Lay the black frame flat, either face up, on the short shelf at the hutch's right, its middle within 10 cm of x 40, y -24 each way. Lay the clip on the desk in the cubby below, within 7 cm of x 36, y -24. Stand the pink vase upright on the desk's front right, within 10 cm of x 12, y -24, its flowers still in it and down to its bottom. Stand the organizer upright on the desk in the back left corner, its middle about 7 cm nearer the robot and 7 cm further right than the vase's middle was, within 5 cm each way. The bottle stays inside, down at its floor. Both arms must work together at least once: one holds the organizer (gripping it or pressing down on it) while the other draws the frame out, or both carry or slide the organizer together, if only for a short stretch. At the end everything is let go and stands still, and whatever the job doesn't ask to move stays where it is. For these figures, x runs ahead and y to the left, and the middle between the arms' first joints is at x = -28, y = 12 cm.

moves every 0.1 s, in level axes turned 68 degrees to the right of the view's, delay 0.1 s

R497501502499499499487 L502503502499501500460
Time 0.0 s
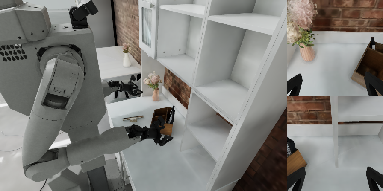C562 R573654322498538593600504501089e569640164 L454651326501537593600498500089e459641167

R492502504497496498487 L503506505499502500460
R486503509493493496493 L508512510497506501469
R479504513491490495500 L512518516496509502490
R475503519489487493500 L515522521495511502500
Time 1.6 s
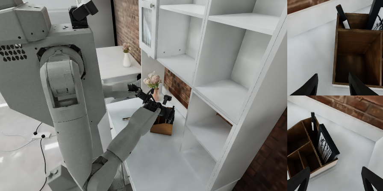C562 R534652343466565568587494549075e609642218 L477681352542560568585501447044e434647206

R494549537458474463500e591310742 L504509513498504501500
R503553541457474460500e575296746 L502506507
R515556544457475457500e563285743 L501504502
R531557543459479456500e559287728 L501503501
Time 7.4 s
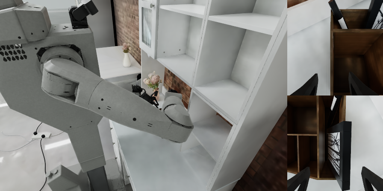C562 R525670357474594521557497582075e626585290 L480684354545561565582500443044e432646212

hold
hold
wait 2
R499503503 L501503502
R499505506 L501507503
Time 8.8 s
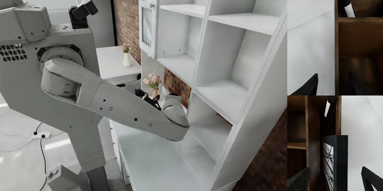C562 R522679362473594523557497582072e620590291 L481695359545562565582500443041e435647218

R502502499499500499485 L502502500500500500485
R501502499499500499485 L502502499499500500485
R500501500500500500485 L502501500500501500485
R499501499500500500485 L501500500500501500486
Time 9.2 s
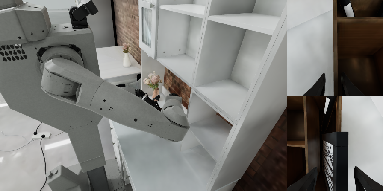C562 R523679362474594522557496582049e620590291 L481695359545562565582500443018e435647218

R499500499500500500485 L500500500500500500488
R500500500500500500485 L500500500500500500492
R499500500500500500485 L499500500500500500495
R500500500500500500485 L499500500500500500495
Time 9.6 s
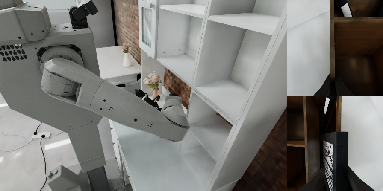C562 R522679362474594522557496582023e620590291 L482695359545562564582500442005e435647218

R500500500500500500486
R501500501500500500487 L500500500500500500514
R502500502501501499489 L500500500500500500496
R503501502501501499491 L500500500500500500494
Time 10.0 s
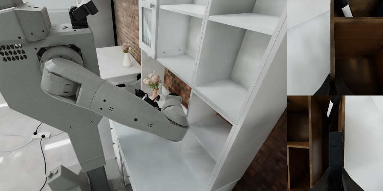C562 R521679361473594521557498582014e619590291 L481695359545562564582500442005e435647218

R503501502501500499495 L500500500500500500495
R503501501500500499495
R502500502501500500494
R501497501 L500500500500500500514
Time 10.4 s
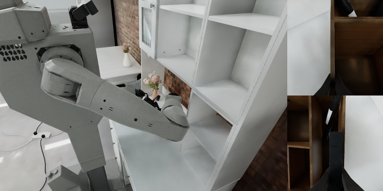C562 R521679361473594521557498582014e619590291 L481695359545562564582500442005e435647218

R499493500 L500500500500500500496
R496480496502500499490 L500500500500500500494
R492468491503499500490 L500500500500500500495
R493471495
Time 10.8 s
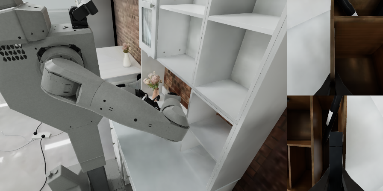C562 R521675360476594525557493582014e620590291 L481695359545562564582500442005e435647218

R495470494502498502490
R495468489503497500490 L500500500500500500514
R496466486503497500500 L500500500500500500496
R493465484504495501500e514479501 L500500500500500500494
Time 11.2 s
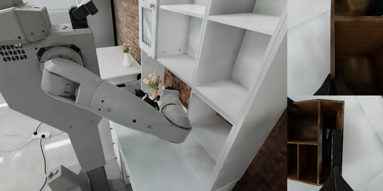C562 R520663358476592530555487583000e624586291 L481695359545562564582500442005e435647218

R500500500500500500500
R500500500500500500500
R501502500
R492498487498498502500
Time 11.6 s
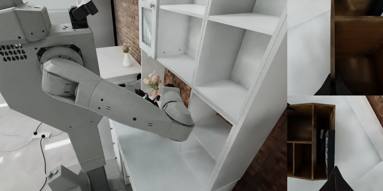C562 R522660360478591535555482582000e626583291 L481695359545562564582500442005e435647218

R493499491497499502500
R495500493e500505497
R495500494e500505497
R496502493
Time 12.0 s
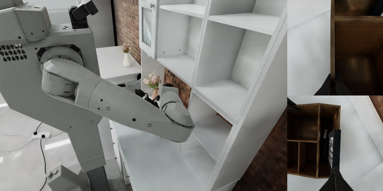C562 R521659358477591533554484582000e626584290 L481695359545562564582500442005e435647218

R497500495
R498499498
hold
hold
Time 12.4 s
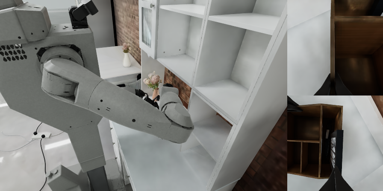C562 R520660357476592532554485583000e626584290 L481695359545562564582500442005e435647218

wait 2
R501503500500500500540
R501505501499500501540
R502510504497501501540
R504514507497501501524e496496505
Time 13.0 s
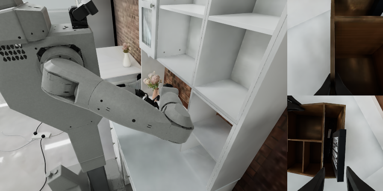C562 R521661357476592529554488583043e626584290 L481695359545562564582500442005e435647218

R504517508496502501512e495497505
R503516506496502502500
R500514510497501502500
R499516509498501502500
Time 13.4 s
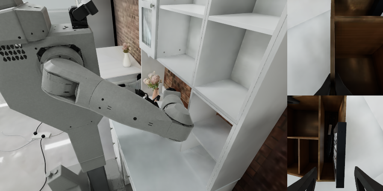C562 R523669359474594524556494583055e624585291 L481695359545562564582500442005e435647218

R495519508
R492523505
R490523501
R491519501e488516499
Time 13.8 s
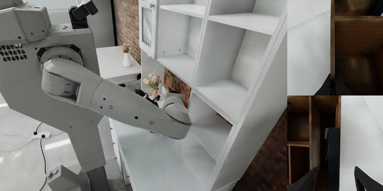C562 R521677362474594523557495582055e620588292 L481695359545562564582500442005e435647218

R494510502e493513497
R497506500
R498502500499500500460
R499499502500500500460
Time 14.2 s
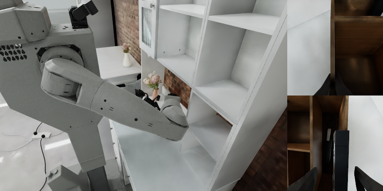C562 R520680361474594523557496582041e618591292 L481695359545562564582500442005e435647218

R499498502500500500460
R499498502500500500479
R499498502501500500487
R499498502501500500487
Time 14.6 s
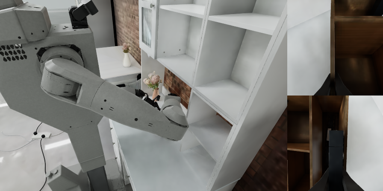C562 R520681361474594522557496582014e618591292 L481695359545562564582500442005e435647218

R499498501500500501487
R499496500
R499492500501500500490
R498478497503500500490
R496464494504500500490
R494452489506497500490
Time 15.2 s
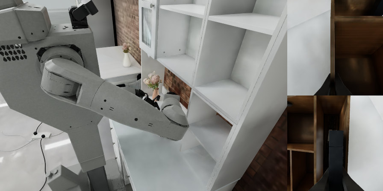C562 R517674359473593524556494583014e620590291 L481695359545562564582500442005e435647218

R500449490508497499490
R502448485509494499490
R501448481510491499490
R502457484509492499490
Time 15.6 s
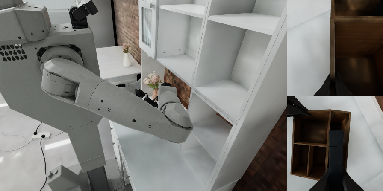C562 R515654353472590533548484586014e626583290 L481695359545562564582500442005e435647218

R503468490507495500490e515476500
R502481493504497500490e509480502
R503486499503498500490
R501490503
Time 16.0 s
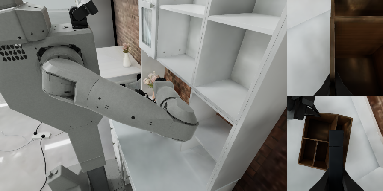C562 R516646348471589536543478588014e631577290 L481695359545562564582500442005e435647218

R501496502
hold
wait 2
R504499499 L500500500500500500540
R508500497501498500490 L500500500500500500540
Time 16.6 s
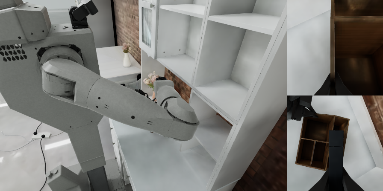C562 R516644349471588537543477588014e632575290 L481695359545562564582500442013e435647218

R521500493501495498490 L499499500500500500531
R532498490501492497490 L499497499500500500511
R532497493502494498490 L500497499
R533495496503494498490e526491478 L498490497
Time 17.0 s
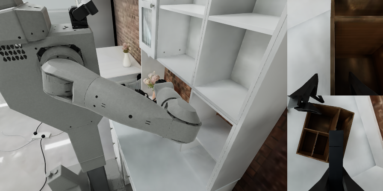C562 R526646344470589534533476591014e639571285 L482695359545562564582500442044e435647217

R533496492503492498490e527495474 L496482495
R535499486501492498490 L494478494
R539501486501492498490 L488482492502497500500
R540500488501492497490e528496467 L484485490503495499500
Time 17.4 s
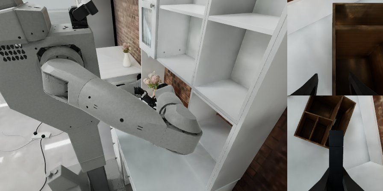C562 R538646339469590532520474594014e649567276 L479687357544561566582501443044e433646214

R538494492502492498490e526501464 L483489486503494499500
R537497490505493498490 L480496485505492499500
R540507479504493498490 L476499485507490499500
R537503479505494498490e525502455 L475504484507489498500
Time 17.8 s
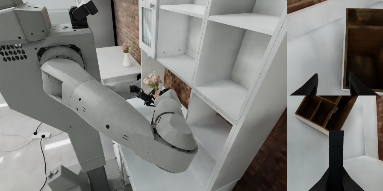C562 R552645335467588533508467594014e658566263 L469684353536555575589505454044e434646205

R535496483511496499490e525506448 L478506483506489497500
R536495484518497499490e525504441 L477505485507489497500
R538503471518496499490e526499433 L475506489508488498540
R542508465518498499490e524494430 L475508491508487498540
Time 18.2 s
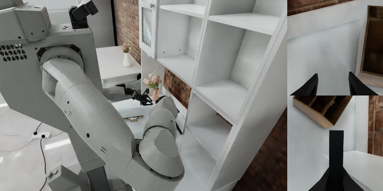C562 R563642330466581548501450586014e666565246 L459685349525545586595507469058e439647195

R542506468520498500490e520488432 L476511494507487497532
R539500471522498500490e517483435 L475514496507487497513
R539499472522498499490e513479442 L473515497508487498500
R539500472523498499490e510477447 L473514497508487498500
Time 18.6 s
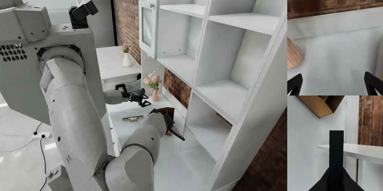C562 R575642323465567565500430571014e672562226 L448688348509533594599507488089e446647191

R537500473524498500490e508477455 L474514497508487498500
R537500474525499500490e505478462 L474513497508486497500
R537500478525500500490e503482471 L474513498508487497500
R533502481522501499490 L475513499508487498500
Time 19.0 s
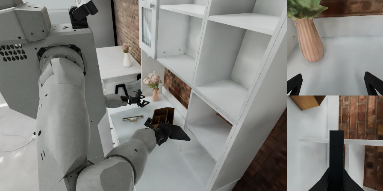C562 R585639316462540583500410543014e675557214 L436693346492522597600504507089e452648191

R528504486519502499490 L478510504507489498500
R525500491520501500490 L481508508505491498500
R522499498518501500490 L487504515504494499500
R519501501516501500490 L489501519503497499500
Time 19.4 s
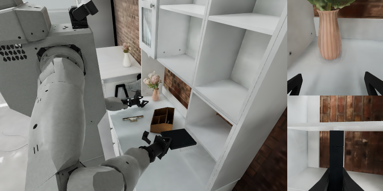C562 R598639312465517592499402517014e675555210 L428697348480515597598501520089e456649196

R517501516513501500490 L492499524
R516503527510501500490 L492498526
R511500529508501501490 L495498523
R506497533506500501490 L496498517
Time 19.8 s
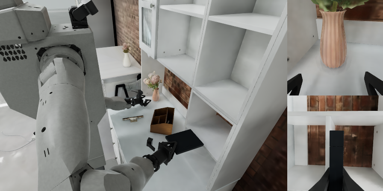C562 R604641319466503594499400503014e674560214 L426697357478514597598500522089e456650204

R503499536504500500490 L497499512
R501499539503500500490e495521512 L497501510
R499499540e494523512 L498500506
R499504539e493525512 L499499503
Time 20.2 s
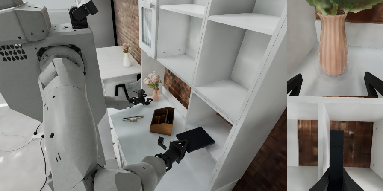C562 R605637333466498594500400498014e673566220 L425698361478514597598500522089e455650208

R500514536e492526514 L500498501
R501516531e492524514
R497512522
R496507513
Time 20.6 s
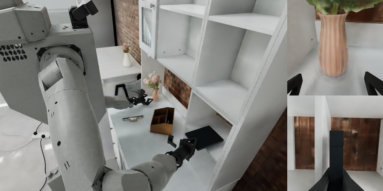C562 R606643345467501594499400501014e671573223 L425697361478514597598500522089e455650209

R498505510
R499500507501500500540
R499499505501500500540
R500498504501501500540
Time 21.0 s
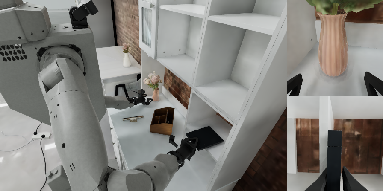C562 R605644347466501594500400500041e670575225 L425697361478514597598500522089e455650209

R500500503501501500531
R500503506501505500517
R500505510500510500507
R499507516500515501500
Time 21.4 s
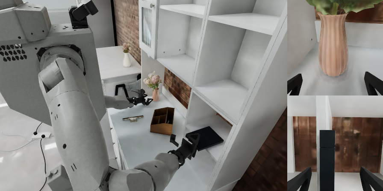C562 R606644350473499596499400499071e668578227 L425697361479514597598500522089e455650209

R498508519500517501500
R495509520500516501500e485533510
R495509519500513501500e484532508
R499511511499509500500
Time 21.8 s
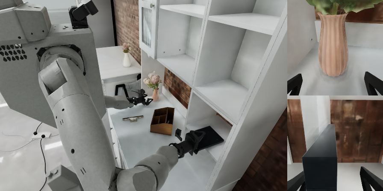C562 R606643359494496600500400496071e664586231 L425697361479514597598500522089e455650209

R498513507498504500500
R499509508
R501504511499502500500
R502502510
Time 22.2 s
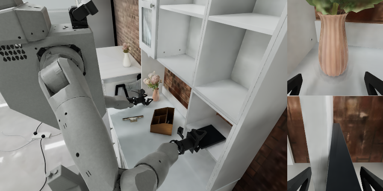C562 R604647362497499600501400499071e661591233 L425697361479514597598500522089e455650209

R501501508
R501501508
R500502509e495510501
R500501509500502500500e494510501
